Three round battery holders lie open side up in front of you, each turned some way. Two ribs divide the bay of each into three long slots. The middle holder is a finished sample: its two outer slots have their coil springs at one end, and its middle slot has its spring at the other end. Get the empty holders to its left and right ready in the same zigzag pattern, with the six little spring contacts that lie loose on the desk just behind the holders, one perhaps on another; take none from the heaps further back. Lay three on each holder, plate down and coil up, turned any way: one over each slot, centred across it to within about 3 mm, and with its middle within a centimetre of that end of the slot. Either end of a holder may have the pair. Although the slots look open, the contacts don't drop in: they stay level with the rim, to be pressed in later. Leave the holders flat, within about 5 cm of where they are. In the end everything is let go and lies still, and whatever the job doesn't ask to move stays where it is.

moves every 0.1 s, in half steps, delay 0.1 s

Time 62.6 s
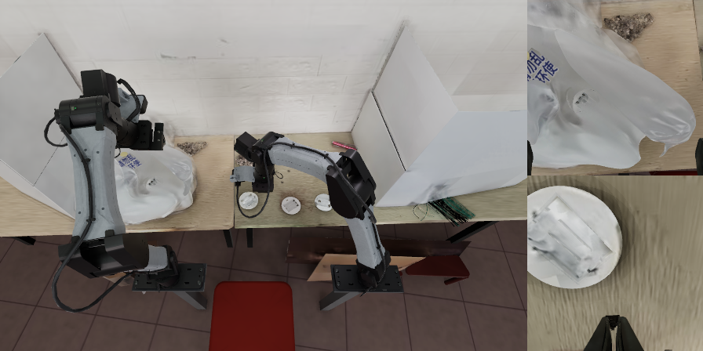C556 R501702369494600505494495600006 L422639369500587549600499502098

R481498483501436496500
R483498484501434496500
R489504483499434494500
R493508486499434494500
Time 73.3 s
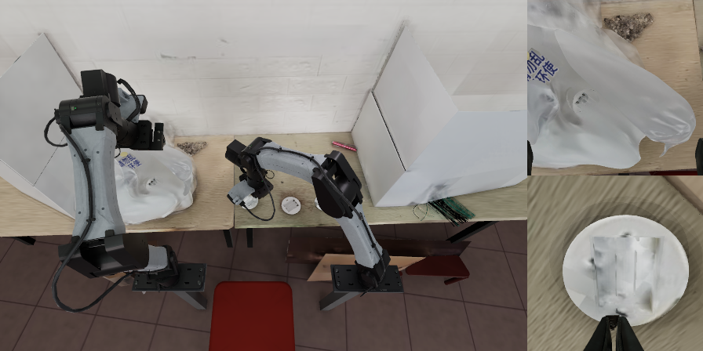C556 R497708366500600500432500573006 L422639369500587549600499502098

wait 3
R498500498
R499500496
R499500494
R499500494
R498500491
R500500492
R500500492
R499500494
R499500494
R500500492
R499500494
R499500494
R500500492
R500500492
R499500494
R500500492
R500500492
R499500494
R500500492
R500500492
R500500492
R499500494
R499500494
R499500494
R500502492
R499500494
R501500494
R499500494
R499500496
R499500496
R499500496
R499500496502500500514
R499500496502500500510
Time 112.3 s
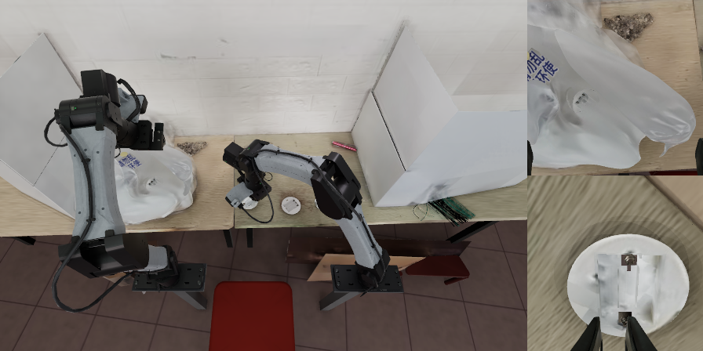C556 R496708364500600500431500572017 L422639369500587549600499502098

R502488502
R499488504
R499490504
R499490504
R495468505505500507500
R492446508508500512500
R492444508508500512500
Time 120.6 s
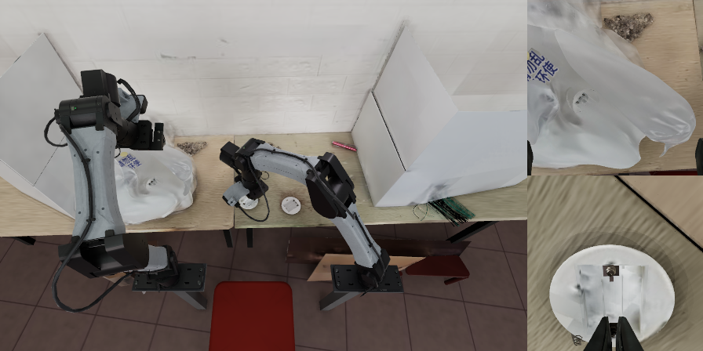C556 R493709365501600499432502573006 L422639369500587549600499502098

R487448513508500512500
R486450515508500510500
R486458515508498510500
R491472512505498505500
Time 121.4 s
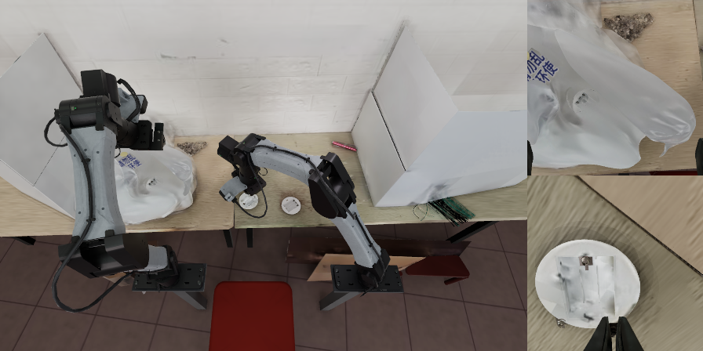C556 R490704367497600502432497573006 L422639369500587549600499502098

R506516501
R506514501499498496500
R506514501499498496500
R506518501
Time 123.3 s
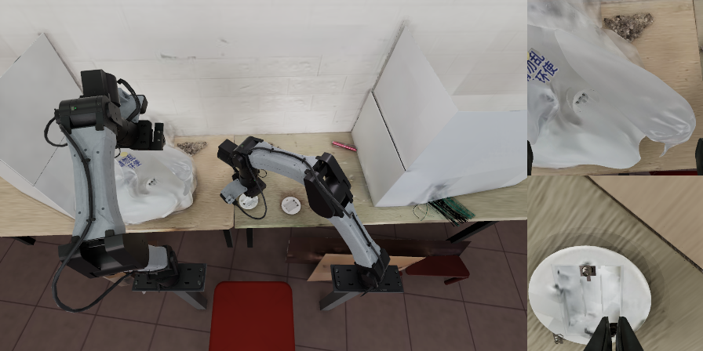C556 R491708367500600500431500573006 L422639369500587549600499502098

hold
hold
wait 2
R500500500498500500514
R500500500498500500510
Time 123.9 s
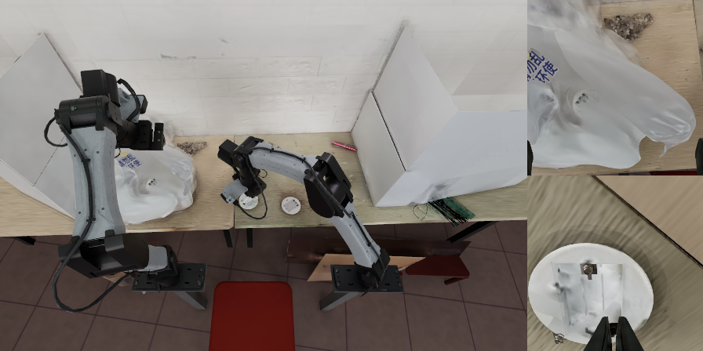C556 R491708367501600500431500572009 L422639369500587549600499502098

R498498500498500500505
hold
hold
hold
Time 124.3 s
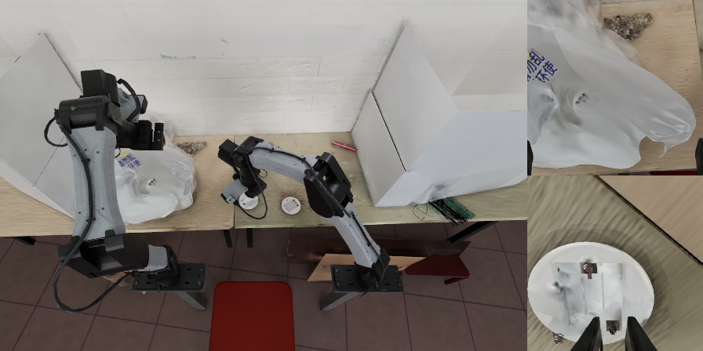C556 R492709367501600500431500572017 L422639369500587549600499502098

R498496500
R494472501503500505500
R491450504506500512500
R491448504508500512500
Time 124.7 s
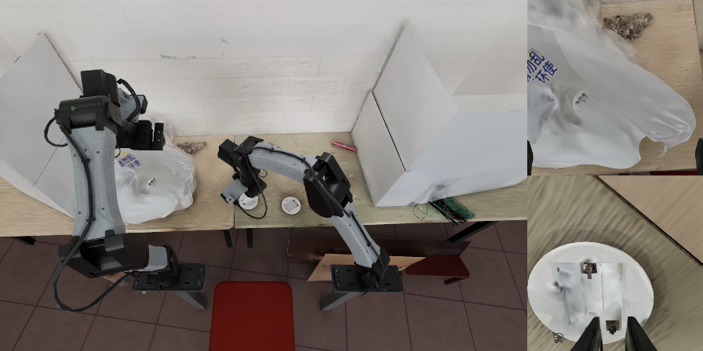C556 R492709367501600500431501572017 L422639369500587549600499502098

R491444504508500512500
R494442501508500512500
R499442496509500512500
R509446486508500512500
R518452477508500512500
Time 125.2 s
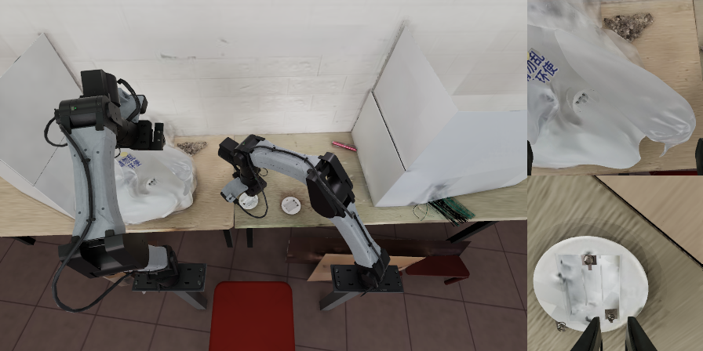C556 R491706367499600501431499572017 L422639369500587549600499502098

R518464477506500512500
R511474480506500510500
R501478488506500510500
R495486493505500507500
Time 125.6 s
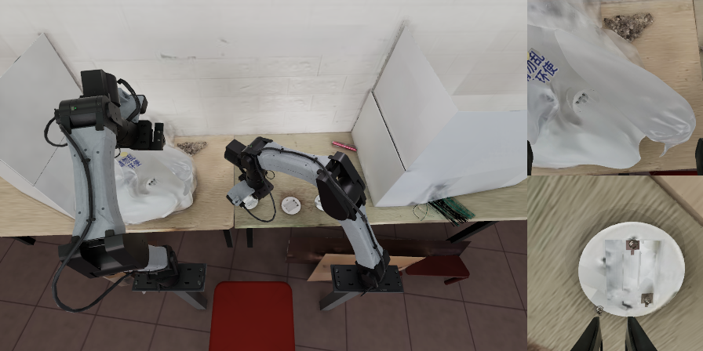C556 R497704363499600501431499572017 L422639369500587549600499502098

R493488494505502507500
R493490494503502507500
R495488495503502505500
R493490494
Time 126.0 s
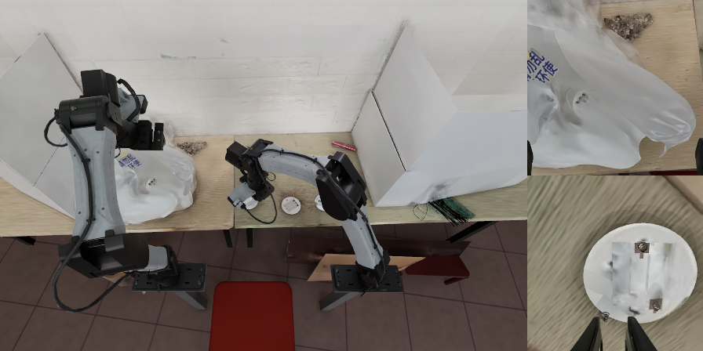C556 R497706363500600501431499572017 L422639369500587549600499502098

R495494495501500504500
R495500495500500502500
R495500493
R495500495
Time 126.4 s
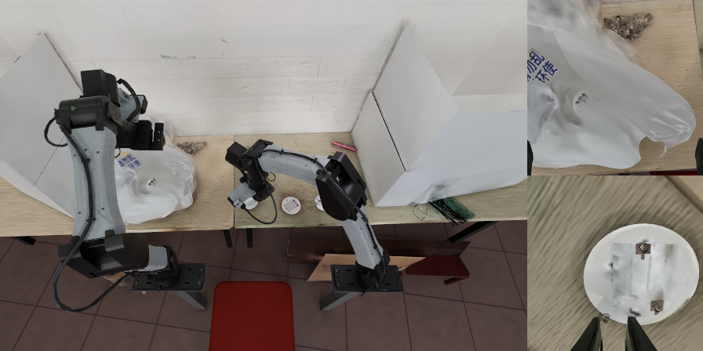C556 R497706363500600501431499572017 L422639369500587549600499502098

R495500495
R495500495
R495500493
R495500495
R495500493
R495500493
R497500493
R497500493
R495500493
R495500493
R495500493
R495500493
R495498493
R495498493
R497500493
R497498493
R497498495
R495498495
R495496495
R495496495
R495496495
R495496495
R495496495
R497498495
R497498495
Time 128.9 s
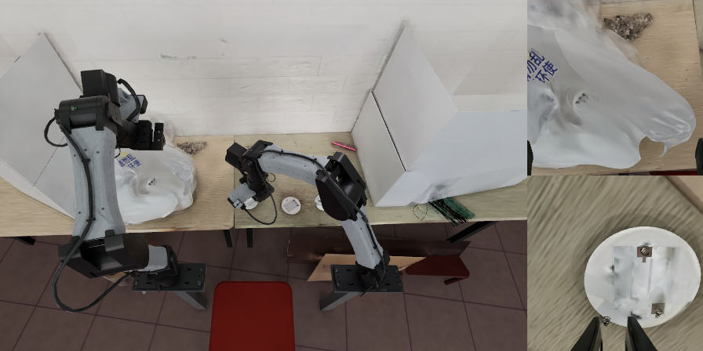C556 R497706363500600501431499572017 L422639369500587549600499502098

R498498498
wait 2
R498498498
R499498496
R499500496
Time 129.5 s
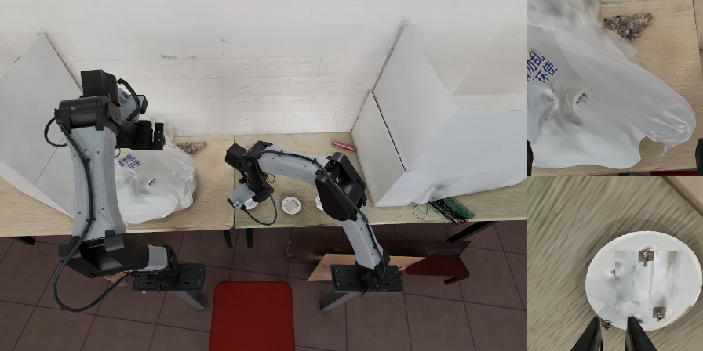C556 R497707362499600501431499572017 L422639369500587549600499502098

R499500494500502500500
R499500496500502500500
R498502498498500500500
R500506500
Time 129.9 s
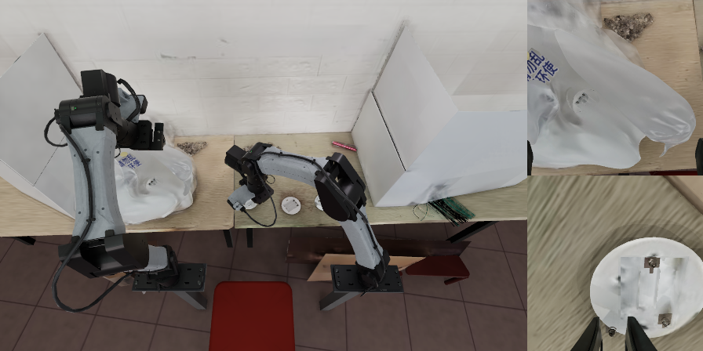C556 R497708361500600500431500573017 L422639369500587549600499502098

R500508500498500498500
R502512500
R502514498497500495500
R502518498497500495500
R504522499497500493500
R504522499497500493500
R504520499497500495500
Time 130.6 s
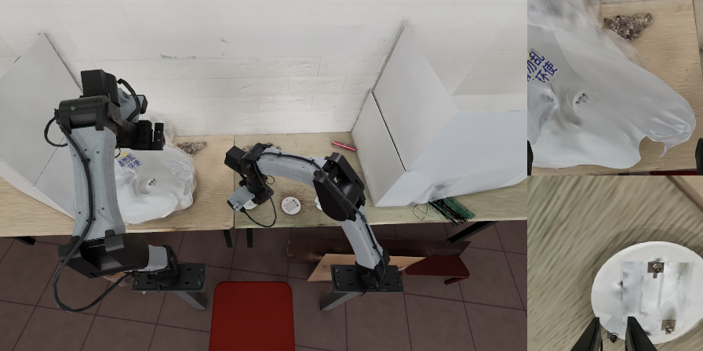C556 R497709361501600499431501573016 L422639369500587549600499502098

R504522499497500493500
R505524497495500493500
R505528497495500493500
R507530497495500493500
R507534495494500490500
R507538495494500490500
R500500500500500500500
hold
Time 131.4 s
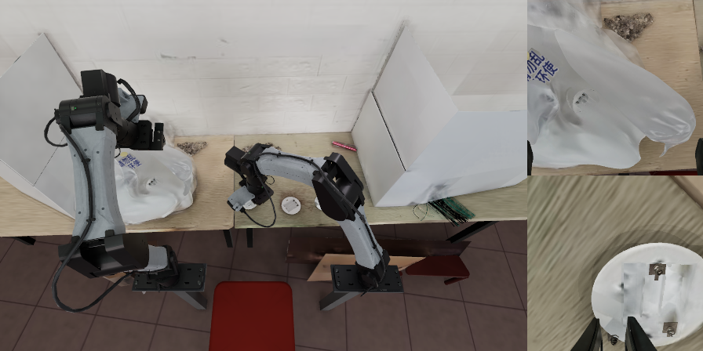C556 R497709361501600499431501573016 L422639369500587549600499502098

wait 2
R500502500500500500495
R500502500500500500495
R502502498500500500495
R502502498498500498495
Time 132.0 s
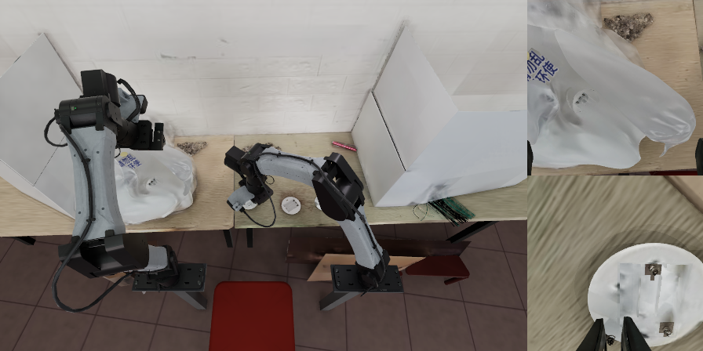C556 R497709361500600499431501573012 L422639369500587549600499502098

R505502497498500498495
R505502497498500498495
R505502497498500498495
R505502497498500498495
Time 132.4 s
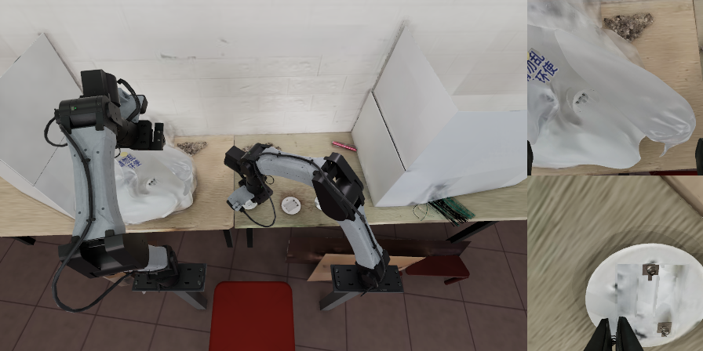C556 R497709361500600500431500573006 L422639369500587549600499502098

R505502497498500498495
R502480498502500502507
R498458502505500507500
R498456502506500508500
R498452502506500510500
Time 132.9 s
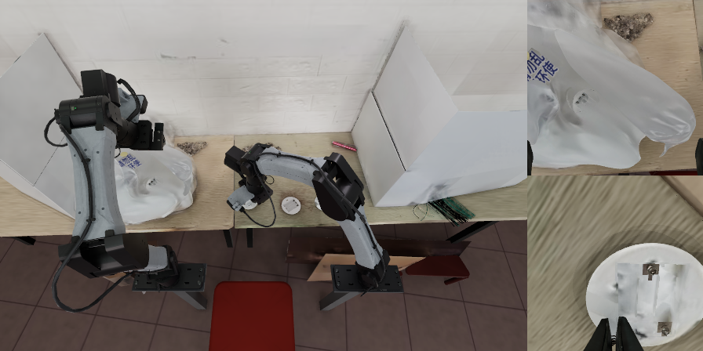C556 R497709361500600500431500573006 L422639369500587549600499502098

R493456503506500510500
R491462502505500507500
R487468503505500505500
R483468504505500505500
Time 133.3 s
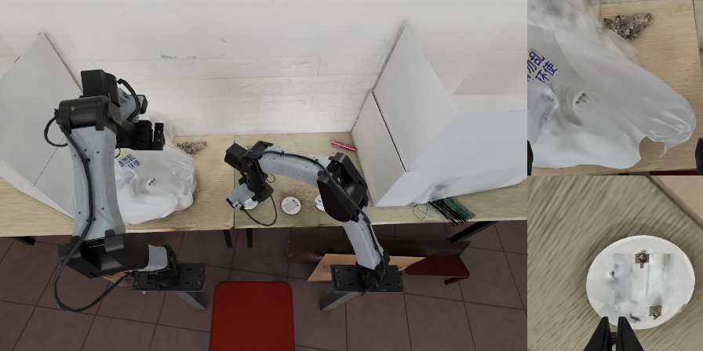C556 R496705361498600501431498572006 L422639369500587549600499502098

R478474507503500505500
R477484509
R486500507500502500500
R493518503497502495500
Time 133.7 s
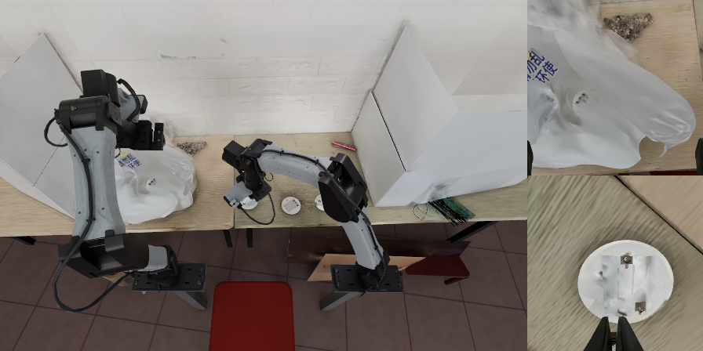C556 R494702362495600503431495572006 L422639369500587549600499502098

R498526502495502493500
R496518501
R495512503
R495510503498500498500
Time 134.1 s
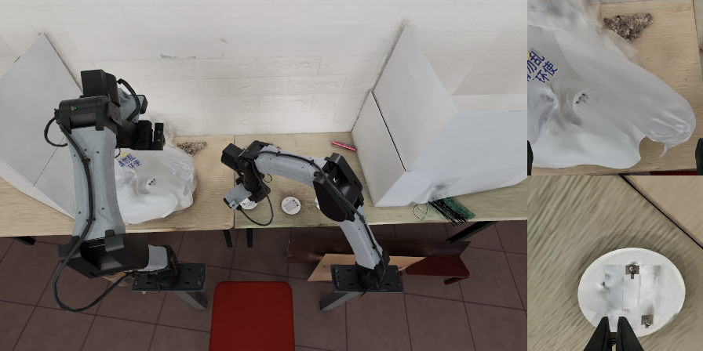C556 R494706362499600501431499573006 L422639369500587549600499502098

R495514503
R497518503499500496500
R495514503
R495508505
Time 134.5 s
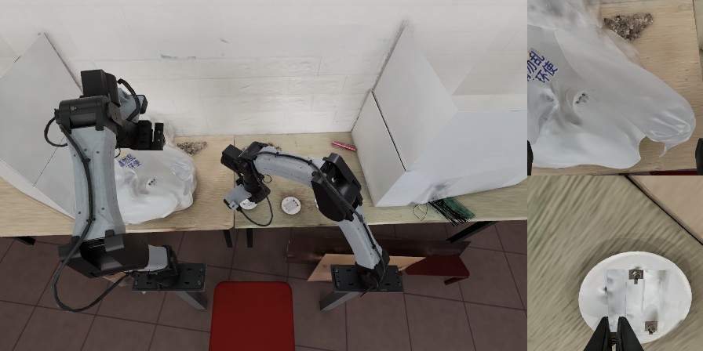C556 R494707361500600500431500573006 L422639369500587549600499502098

R495504505
R494500507
R494500507
R494500507
R494500507
R495502505
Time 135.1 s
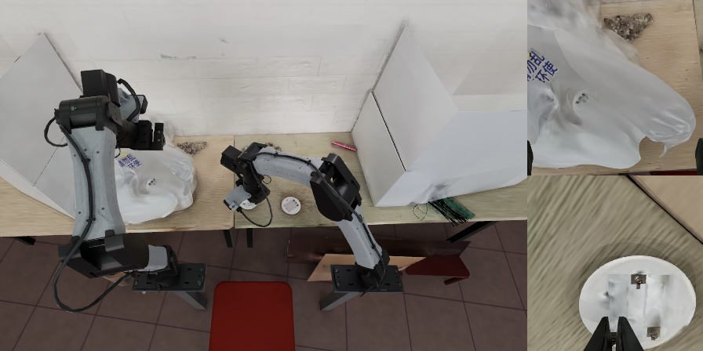C556 R494708361500600500431501573006 L422639369500587549600499502098

R497502505
hold
hold
hold
R502502502500500498514
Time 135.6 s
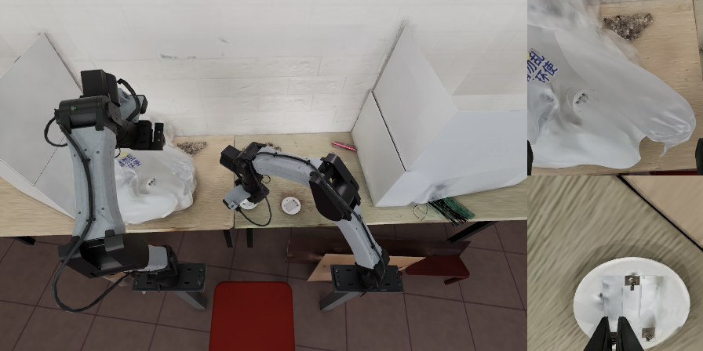C556 R494708362500600500431500573006 L422639369500587549600499502098

R502500502500500498510
R502500502500500498505
hold
hold
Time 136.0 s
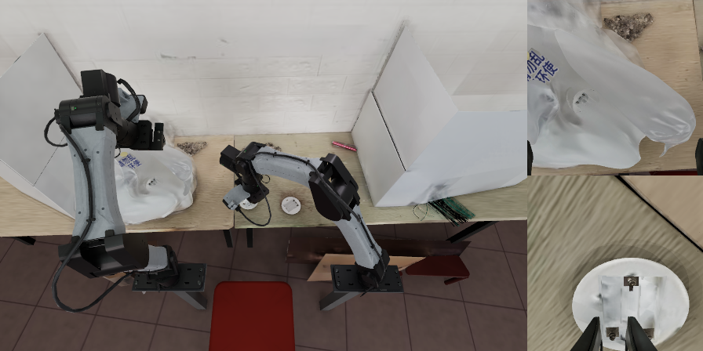C556 R493708362500600499431501573017 L422639369500587549600499502098

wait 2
R499480504503500505500
R495456505508500510500
R492450506508500512500
R492442506509500512500
R495444505507512514500
R495448505505524513500
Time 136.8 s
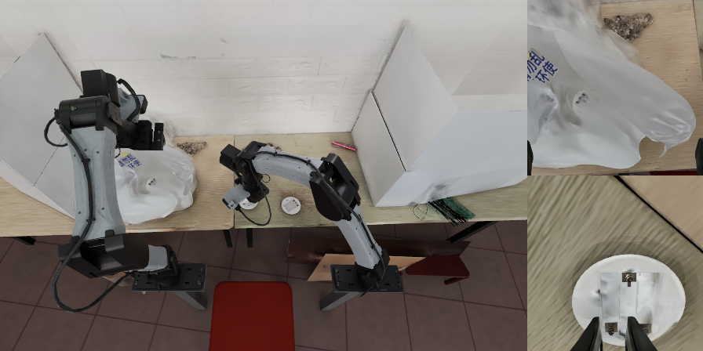C556 R493707362500600500432500573017 L422639369500587549600499502098

R499452504503536513523
R503454503501542513523
R508452502499546514513
R511450498498548516500
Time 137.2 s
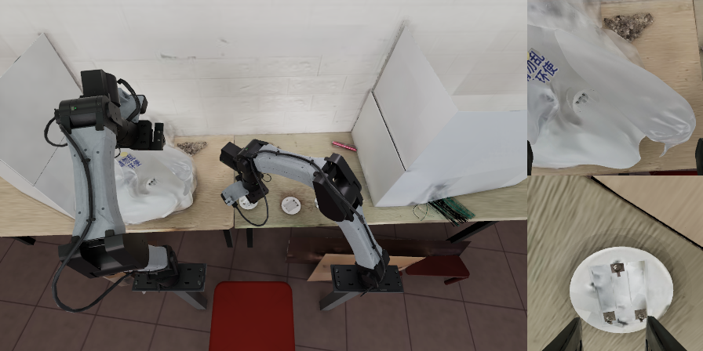C556 R493704362498600502443497582039 L422639369500587549600499502098

R517448496496552516500
R519448498496554516500
R521448499498556516500
R523448497498556516500
